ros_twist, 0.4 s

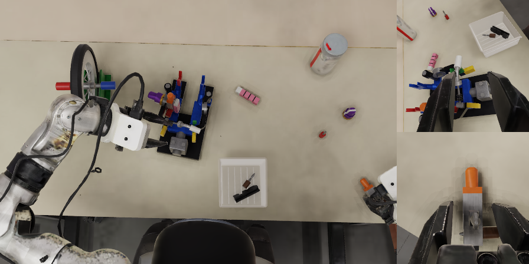R 185 -355 19, 41 26 -87, 55 -83 1, 37. L 257 79 181, 1 -82 -57, -91 23 -35, 28. Camera 72 8 938, 25 1 -97, 5 -100 0

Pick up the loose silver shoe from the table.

right_twist: {linear: {x: -0.002, y: 0.001, z: 0.000}, angular: {x: 0.00, y: 0.00, z: 0.00}}
right_gripper: {position: 0.038}
left_twist: {linear: {x: -0.078, y: -0.101, z: 0.039}, angular: {x: -0.33, y: 0.23, z: -0.17}}
left_gripper: {position: 0.029}
